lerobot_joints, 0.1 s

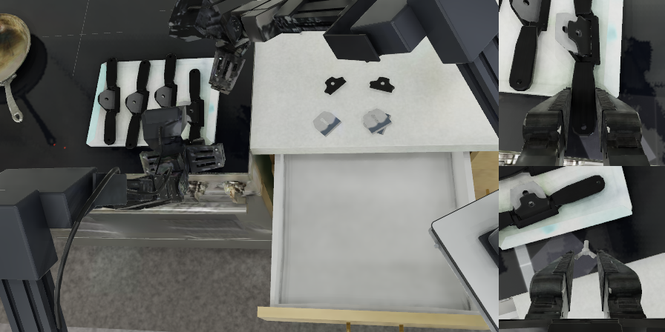R joints 23 43 -6 16 26 -40, 519 -53 94, 35 28 -89, 73 -68 7, 23. L joints -30 46 25 -12 -29 8, 447 63 27, 67 -28 -69, -38 -93 0, 24. Camera 2 3 850, 39 -2 -92, -42 -90 -16
{"right_j1.pos": 22.9, "right_j2.pos": 43.2, "right_j3.pos": -6.3, "right_j4.pos": 16.0, "right_j5.pos": 26.4, "right_j6.pos": -39.7, "right_grip.pos": 35, "left_j1.pos": -30.1, "left_j2.pos": 46.4, "left_j3.pos": 24.6, "left_j4.pos": -11.7, "left_j5.pos": -29.4, "left_j6.pos": 8.0, "left_grip.pos": 36}

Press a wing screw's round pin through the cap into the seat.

{"right_j1.pos": 25.2, "right_j2.pos": 48.3, "right_j3.pos": -18.2, "right_j4.pos": 14.6, "right_j5.pos": 40.8, "right_j6.pos": -44.2, "right_grip.pos": 30, "left_j1.pos": -30.1, "left_j2.pos": 46.4, "left_j3.pos": 24.6, "left_j4.pos": -11.7, "left_j5.pos": -29.4, "left_j6.pos": 8.0, "left_grip.pos": 19}
